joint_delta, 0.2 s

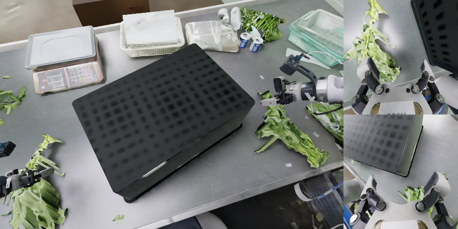R joints -107 7 124 -89 28 -24 68, 461 -400 251, 55 55 -62, 54 -81 -24, 126. L joints -42 -6 40 -96 -19 -1 -64, 448 420 164, 41 -26 -87, -17 -96 21, 116. Camera 201 31 798, 45 -14 -88, -30 -95 0

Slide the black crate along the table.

R473533492527544479496500 L478529483436477560490505
